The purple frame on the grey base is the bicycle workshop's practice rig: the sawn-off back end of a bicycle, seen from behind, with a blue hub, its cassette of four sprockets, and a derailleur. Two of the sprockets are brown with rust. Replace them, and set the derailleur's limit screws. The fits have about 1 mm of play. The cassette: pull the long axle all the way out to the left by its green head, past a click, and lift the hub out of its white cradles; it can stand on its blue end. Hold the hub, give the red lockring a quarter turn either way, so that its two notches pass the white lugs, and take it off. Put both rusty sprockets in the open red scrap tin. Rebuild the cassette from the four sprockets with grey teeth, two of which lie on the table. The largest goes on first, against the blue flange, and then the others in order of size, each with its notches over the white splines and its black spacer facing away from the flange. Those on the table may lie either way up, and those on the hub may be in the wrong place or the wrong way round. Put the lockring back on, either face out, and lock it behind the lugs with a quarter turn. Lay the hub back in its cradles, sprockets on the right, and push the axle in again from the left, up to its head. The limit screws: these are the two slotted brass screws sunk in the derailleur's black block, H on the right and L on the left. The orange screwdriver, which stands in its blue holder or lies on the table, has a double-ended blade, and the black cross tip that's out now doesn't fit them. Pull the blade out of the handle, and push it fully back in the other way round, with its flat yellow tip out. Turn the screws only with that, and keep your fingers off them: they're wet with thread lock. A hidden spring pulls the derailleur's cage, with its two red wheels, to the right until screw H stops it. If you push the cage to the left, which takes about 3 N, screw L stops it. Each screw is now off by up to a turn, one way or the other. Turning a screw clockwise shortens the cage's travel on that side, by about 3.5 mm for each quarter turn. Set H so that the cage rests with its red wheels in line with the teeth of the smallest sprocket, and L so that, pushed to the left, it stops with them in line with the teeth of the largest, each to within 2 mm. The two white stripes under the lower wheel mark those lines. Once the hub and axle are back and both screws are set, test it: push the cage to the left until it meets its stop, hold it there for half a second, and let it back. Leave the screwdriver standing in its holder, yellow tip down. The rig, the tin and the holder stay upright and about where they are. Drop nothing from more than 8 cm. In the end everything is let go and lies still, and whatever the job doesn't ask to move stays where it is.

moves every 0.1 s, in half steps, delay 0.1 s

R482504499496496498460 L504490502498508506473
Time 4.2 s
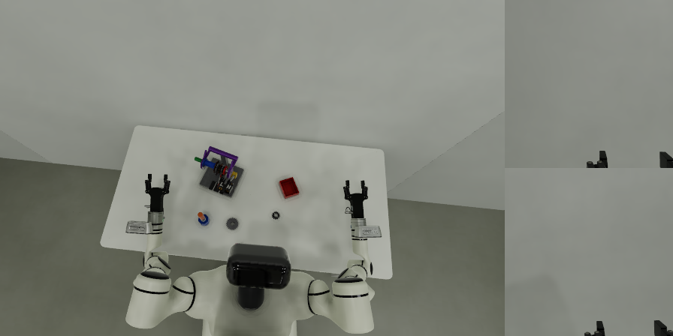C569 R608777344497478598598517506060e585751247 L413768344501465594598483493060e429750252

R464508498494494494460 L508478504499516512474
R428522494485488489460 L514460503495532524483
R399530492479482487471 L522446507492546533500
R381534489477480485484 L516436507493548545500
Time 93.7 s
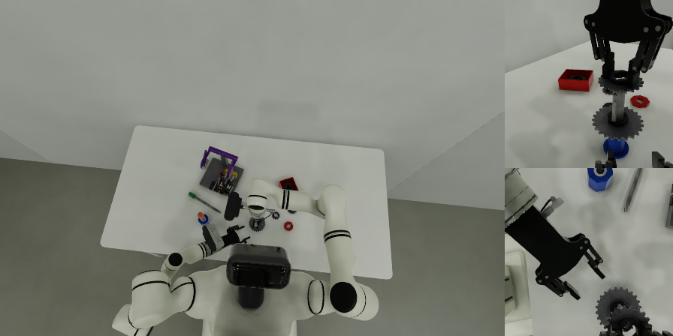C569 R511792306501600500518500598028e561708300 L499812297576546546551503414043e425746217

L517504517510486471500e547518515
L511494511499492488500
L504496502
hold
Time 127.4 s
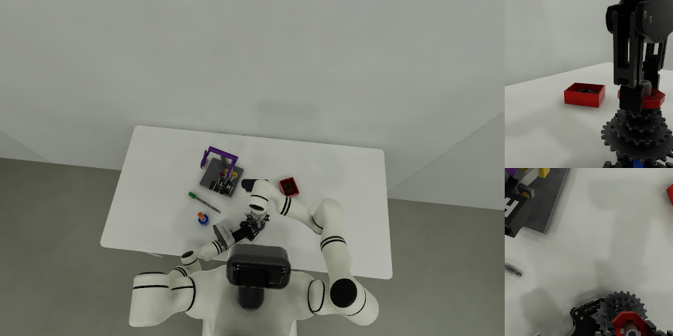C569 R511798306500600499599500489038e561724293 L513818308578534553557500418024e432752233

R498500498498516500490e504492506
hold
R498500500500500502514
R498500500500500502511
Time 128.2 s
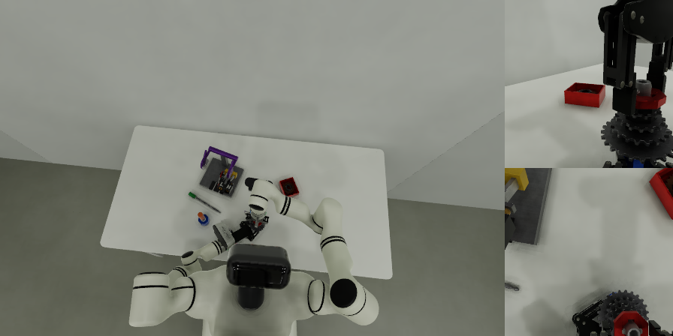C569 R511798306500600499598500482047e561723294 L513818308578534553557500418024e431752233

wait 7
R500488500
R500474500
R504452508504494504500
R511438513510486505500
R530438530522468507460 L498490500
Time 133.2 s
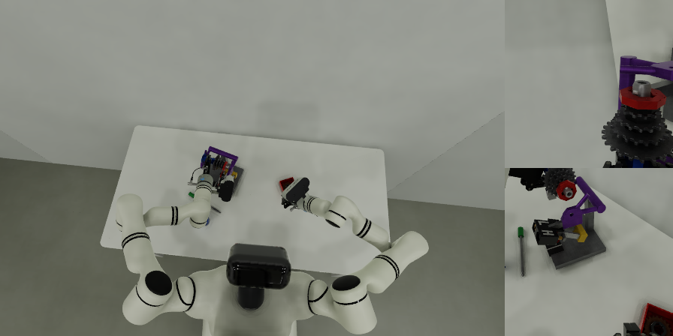C569 R536782329460582541571500570000e614718269 L459778366495552585480583448024e415714290

L498514498
L498514500e493520486
L498512498e493520484
L496512498
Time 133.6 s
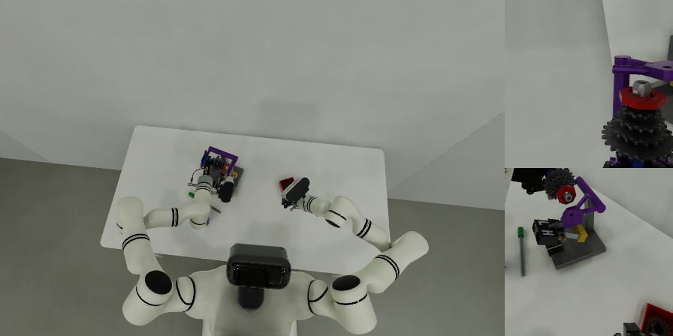C569 R536782329460582541571500570000e614718269 L459780366495552585480583448024e415716288

L496512502
L496510502
L498512500
L498514498
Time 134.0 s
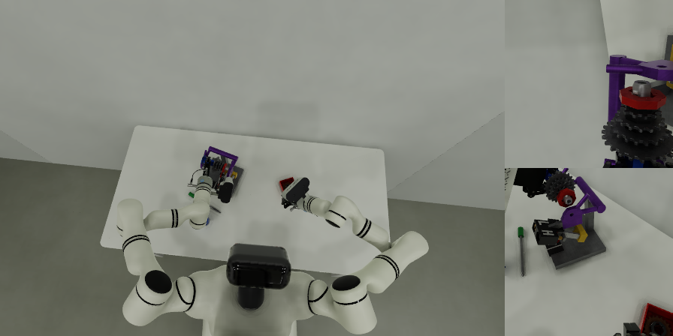C569 R536782329460582541571500570000e614718269 L458782366496552585480583448024e415718287

L498512498e497516488
L498514498e495518486
L498514498
L498512498
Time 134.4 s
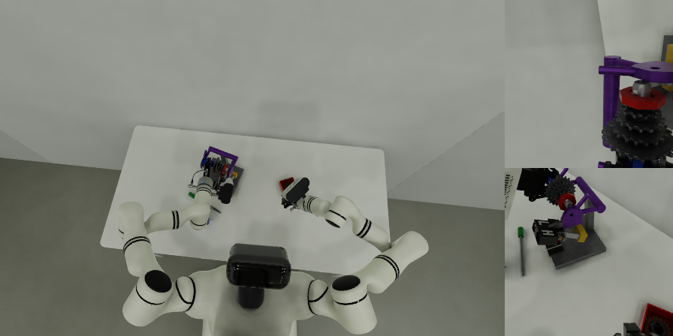C569 R536782329460582541571500570000e614718269 L458785366495552585480583448024e415721286

L500512500
L500514500
L500514498
L500508498
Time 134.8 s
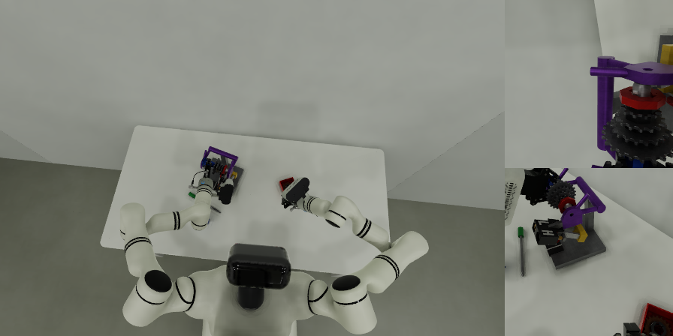C569 R536782329460582541571500570000e614718269 L458787366495552585480583448024e415722285

hold
hold
hold
R485496511500498502500 L500500500500502500520
R469494520502494504500 L500500500500502500520
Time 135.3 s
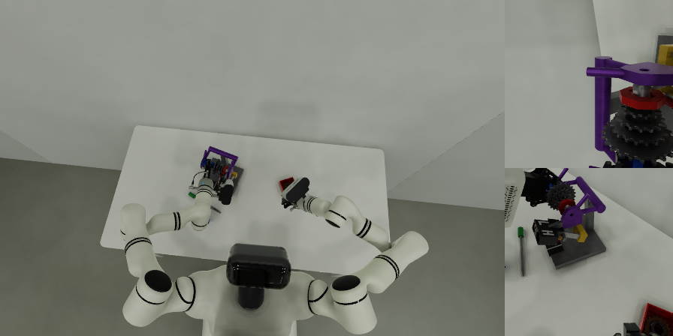C569 R535782330460582541571500570000e613718271 L459788366496552585479583448025e416722285

R434486540506486508500 L498498500500500500517
R407482555507482510500
R388474567509480512500 L499496490
R380472571509478514500e419516563 L501488482
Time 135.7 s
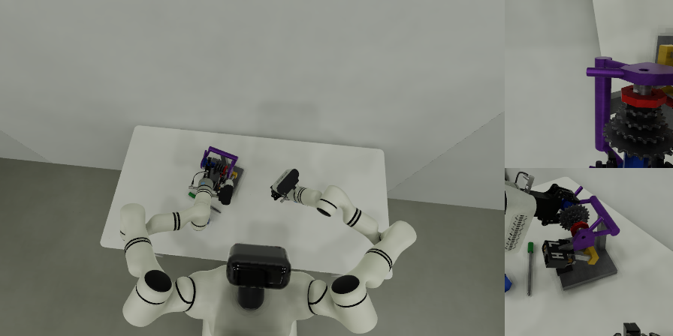C569 R519779340451577539562500578000e604719280 L459787365496552585480583448042e415722284

R384474567509478514500e417514555 L498480462498500500500
R389474562507482514500 L495474446496500502500e477504479
R419480547505488510500 L479496441475504509500e467476490
R444484531502492508500 L462520440457508513500
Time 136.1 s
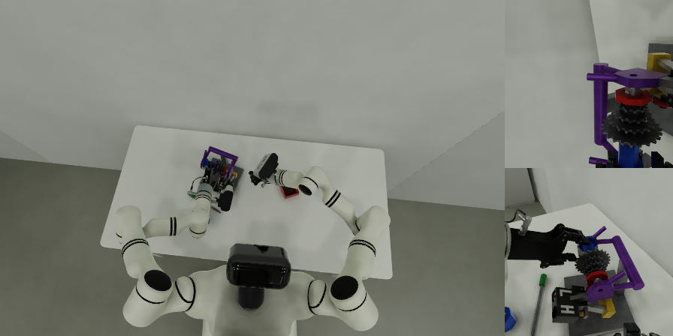C569 R499775352440571536551500586000e591721289 L458784355496559581476578442042e412718284

R475492515 L439542447435514522486
R490494507 L429562450417518527486
R498496502 L428558460417514525490
R498496502 L438558462419514523500
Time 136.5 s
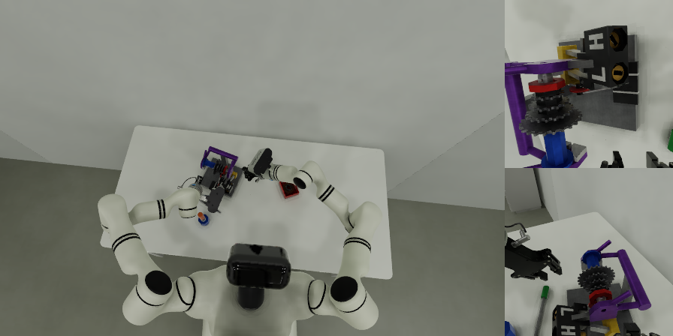C569 R496775354438570535550501587000e587720291 L444797343489591540456532416029e410705289

R498496502 L462542472441508515500e560500537
R498496502 L489528479462504506500e553522523
L501518484480504503500
L504506496
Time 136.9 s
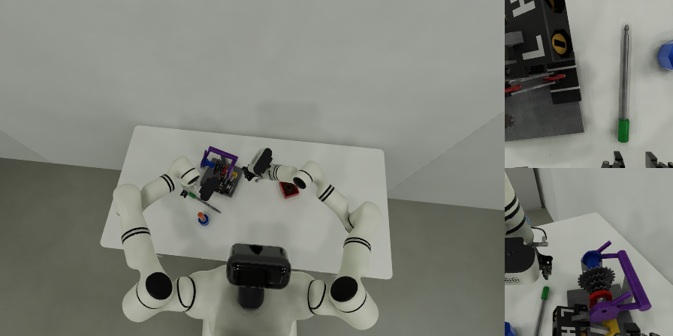C569 R496774354438570535550501587000e587720291 L437804339482598512451501413028e418702295

L506500500
hold
hold
L500510500
L500520500
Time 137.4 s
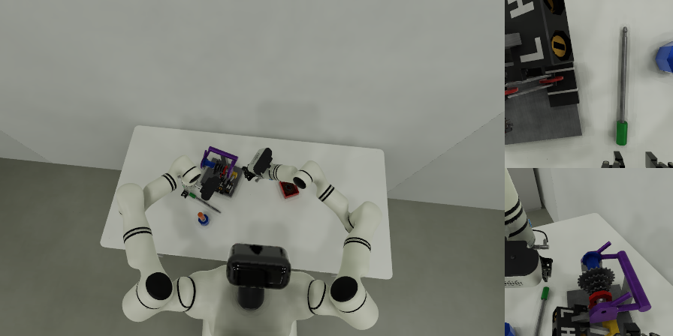C569 R496774354438570535550501587000e587720291 L437804339482598510451500413028e420704296

L502542500
L502560500
L502562496500498498500
L502556496
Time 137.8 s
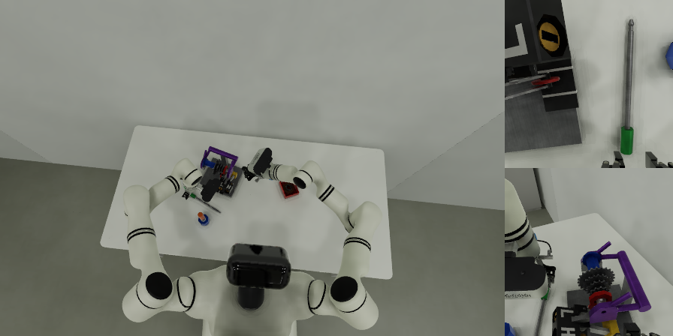C569 R496774354438570535550501587000e587720291 L437814340482598511451501413028e423709295

L498542498
L498534500
L498522500
L500516498
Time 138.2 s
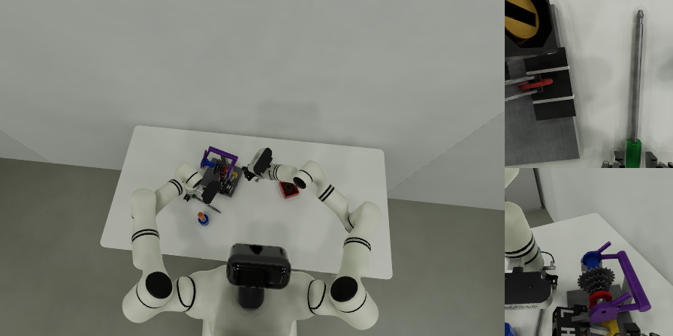C569 R496774354438570535550501587000e587720291 L436821340482598511451501413028e425713295

L500508500
L500504498
L500502498500500500471
L500502498500500500471
